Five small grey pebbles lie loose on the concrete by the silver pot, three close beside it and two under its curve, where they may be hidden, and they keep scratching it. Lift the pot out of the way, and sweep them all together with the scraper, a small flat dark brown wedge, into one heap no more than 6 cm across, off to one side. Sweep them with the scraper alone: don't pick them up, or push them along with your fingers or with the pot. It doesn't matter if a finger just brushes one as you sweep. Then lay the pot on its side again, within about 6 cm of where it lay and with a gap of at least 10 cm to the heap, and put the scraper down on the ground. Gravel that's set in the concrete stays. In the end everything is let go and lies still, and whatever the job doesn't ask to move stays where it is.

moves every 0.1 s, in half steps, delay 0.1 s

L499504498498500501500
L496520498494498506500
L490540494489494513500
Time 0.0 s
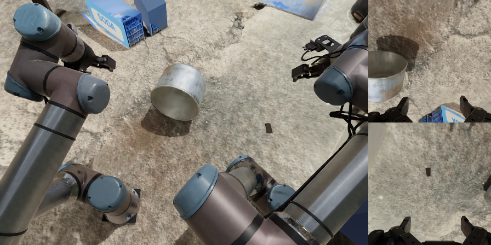C558 R609633380504589546400500508088 L428633389502587548400499505088

L483566491484490523500
L473590486478486534500
L464606482476484546500
L456616479476482558500
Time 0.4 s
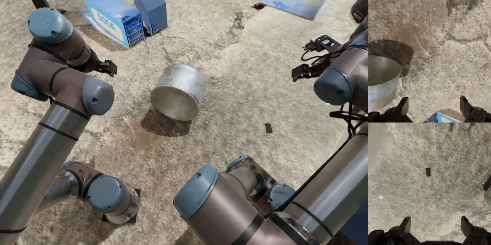C558 R609633380504589546400500508088 L426640388493590543400491502088

L447614480478484570500
L441604486485488582500
L441586497493496592500
L449562511505506601500
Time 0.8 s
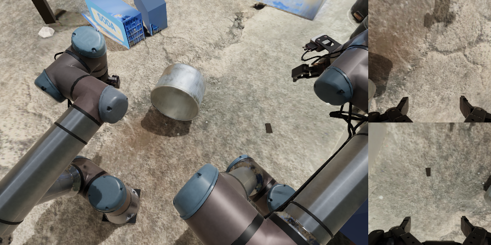C558 R609633380504589546400500508088 L420654386466588533406465497088

L465536532517518606500
L490510554527534607500
L527488574538550605500
L568474590545566601500
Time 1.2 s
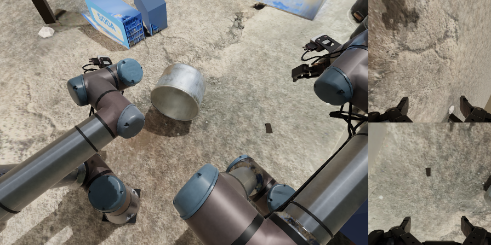C558 R609633380504589546400500508088 L415660389431560541434425499088

L614468598549582592500
L662472596550596582500
L704482585546606571500
L734500565540614560500
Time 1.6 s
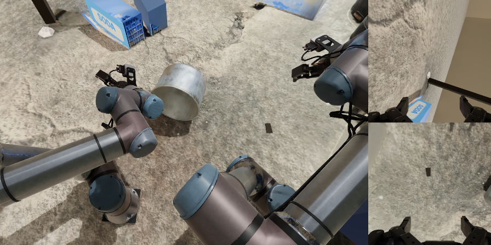C558 R609633380504589546400500508088 L428656401435522573467405499088

L754520540532618551500
L760540513522618543500
L752558488514614536500
L734570466506606531500
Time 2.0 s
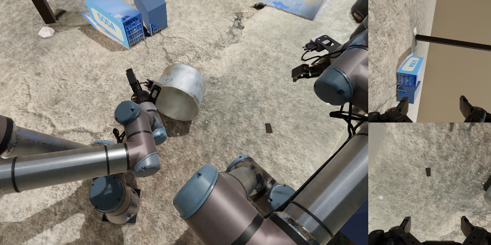C558 R609633380504589546400500508088 L454657406469501595486401497088

L708578451499594526500
L674576445494580522500
L636568447493564516500
L595554456494546513500
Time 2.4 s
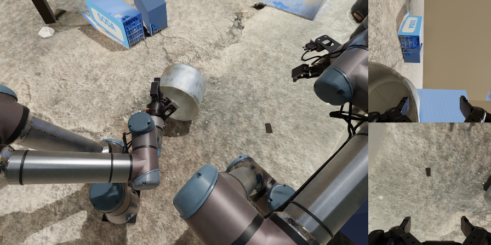C558 R609633380504589546400500508088 L482666401512499599497400500088

L559536470495528507500
L534522483496516505500
L516512491499508503500
L509506495
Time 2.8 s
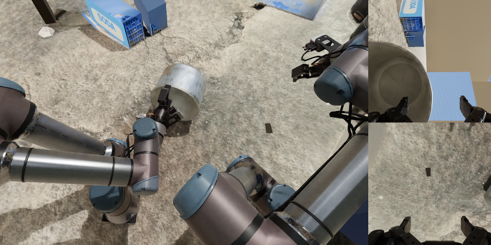C558 R609633380504589546400500508088 L489670398523502597500400502088

L503502498
hold
hold
hold
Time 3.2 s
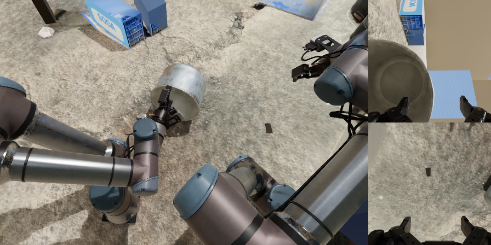C558 R609633380504589546400500508088 L489671397524502597501400501088

R506510506498500501500
R521540520492500502500
R542588540482500506500
R560648564472498507500
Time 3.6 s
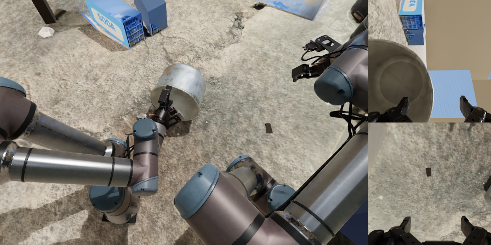C558 R610635380504589546400500508088 L489671397525502597501400501088

R569708583461498509500
R567766591454496508500
R548722571462496506500
R531754565456494504500
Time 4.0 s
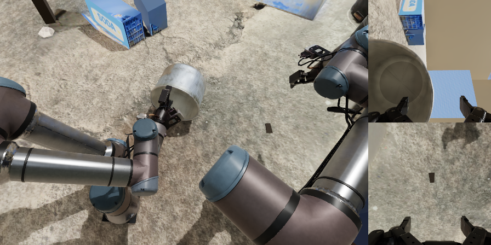C558 R618656389500595533400498508088 L489671397525502597501400501088

R511778551454494501500
R503726537463494500500
R489748525460494498500
R477754509459492496500
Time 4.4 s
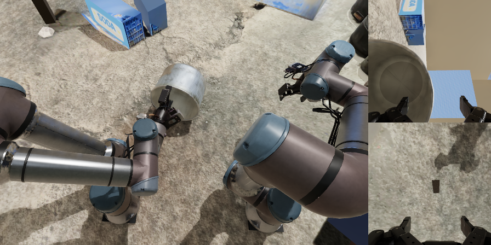C558 R621690397498599514400498505088 L489671397525502597501400501088

R478700501467494498500
R471700489467494496500
R468676481472494495500
R473644481476494495500
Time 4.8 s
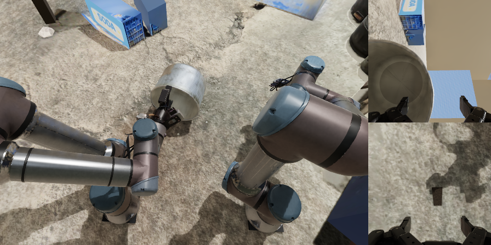C558 R618715397500600499400500503088 L489671397525502597501400501088

R479602484482496497500
R487562489489496497500
R492534493495498499500
R495516496
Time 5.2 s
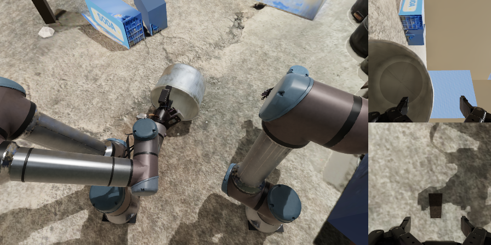C558 R616727395501600493400501501088 L489671397525502597501400501088

R496508498
R499504498
hold
hold
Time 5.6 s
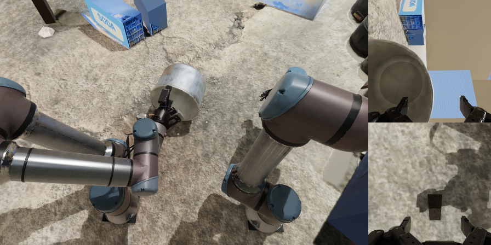C558 R615728395501600492400501501088 L489671397525502597501400501088

hold
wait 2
R500506500500500500475 L503502510500500500472
R500512500500500500475 L507502519500500500472
R500516500500500500475 L509502527500500500472
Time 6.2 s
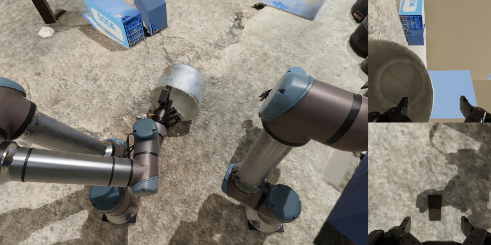C558 R615728395501600492400501501087 L489671398524502597501400501088

R500518500 L511502531
R500518500500500500483 L511502531500500500485
R500516500500500500473 L510500529500500500471
R500514500500500500475 L509500527500500500472
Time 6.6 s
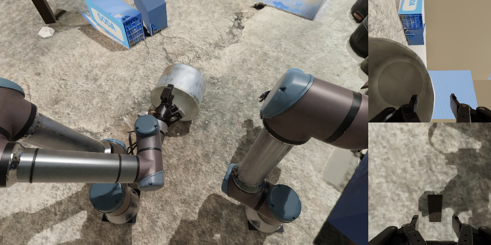C558 R615730395501600492400501501062 L491671401524502597501400501060

R500514500500500500475 L508500526500500500472
R500512500500500500475 L507500524
R500512500500500500483 L506500522500500500484
R500510500 L507500519
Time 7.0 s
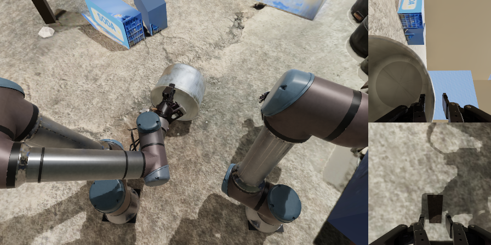C558 R615732395501600492400501501038 L491671404524502597501400501032

R500510500 L506500518
R500510500 L506500515
R500508500 L506500515
R500508500 L505500513
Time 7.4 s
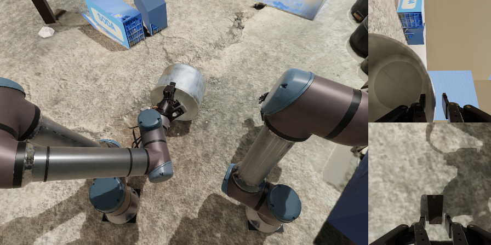C558 R615733395501600492400501501037 L492671406524502597501400501032

R500506500 L504500511
R500506500 L503500510
R500504500 L502500508
R498504501 L502500508
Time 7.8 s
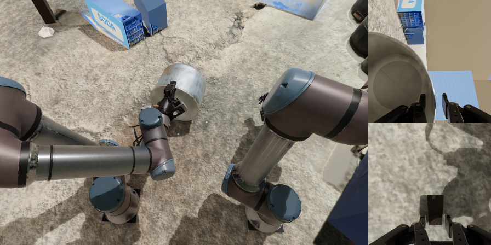C558 R615734395501600492400501501037 L493671408524502597501400502032

R498504501 L502500508
R498504501 L502500508
R500504500 L502500508
R500504500 L502500508
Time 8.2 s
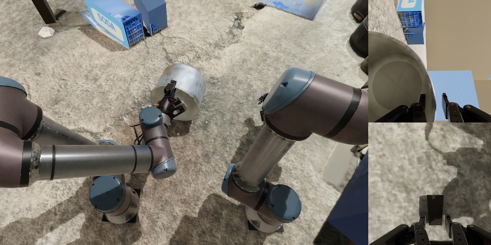C558 R615734395501600492400501501037 L493671409524502597501400502032

R500504500 L503500505
R500504500 L503500505
R500504500 L504500507
R500504500 L504500507
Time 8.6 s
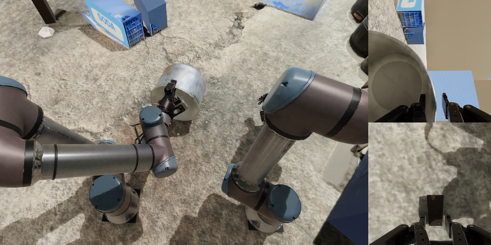C558 R615735395501600492400501501037 L493671409524502597501400502032

R500504500 L502500508
R500502500500500500463 L501500506500500500469
R500502500500500500463 L502500503500500500469
R500500500500500500463 L501500502500500500469
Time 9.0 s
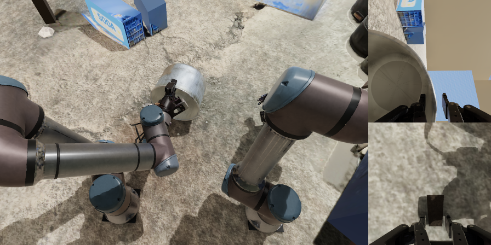C558 R615735395501600492400501501037 L493671410524502597501400502032

hold
R500500500498500501471 L500500500500500500482
R500500500500500500474
R499500498498500501474
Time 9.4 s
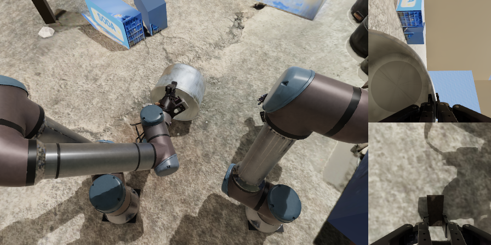C558 R615735395501600492400501501026 L493671410524502597501400502005

R500500500500500500474
hold
hold
hold
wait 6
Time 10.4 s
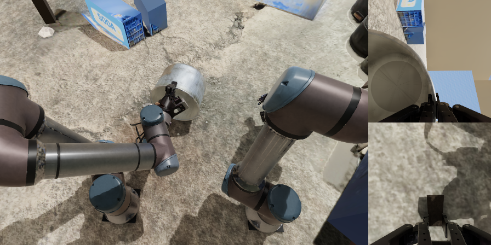C558 R615735395501600492400501501026 L493671410524502597501400502005

R499488498 L500490500
R499476498 L500478500
R499472498 L500476500
R500462500 L501468502
R502458503 L501464502
R502452503 L501460502
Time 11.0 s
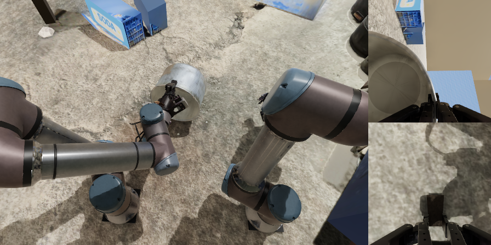C558 R615732395501600492400501501026 L493668410524502597501400502005

R502450503 L500456500
R502448503 L500456500
R501456502 L500462500
R501466502 L500472500
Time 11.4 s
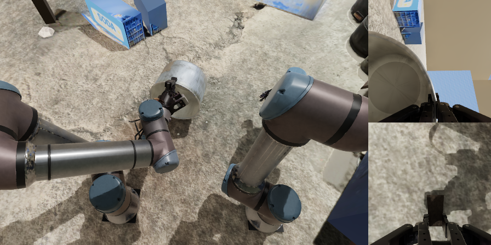C558 R615727395501600492400501501026 L493664410524502597501400502005

R501478502 L500482500
R501486502 L500490500
R502492503 L501494502
R502494503
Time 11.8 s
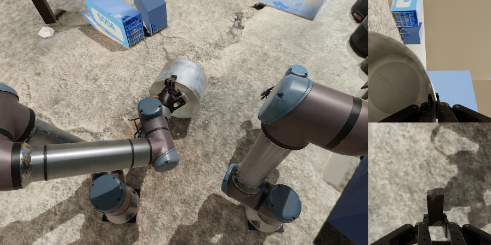C558 R615725395501600492400501501026 L493662410524502597501400502005

R502494503
R501496502
hold
hold
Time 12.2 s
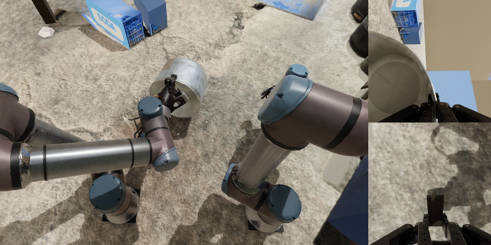C558 R615724395501600492400501501026 L493661411524502597501400502005

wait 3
L456500507499490498496
L345494523497464499496
L193490525497430499496
L214490520498434501496
L270492511500448500496
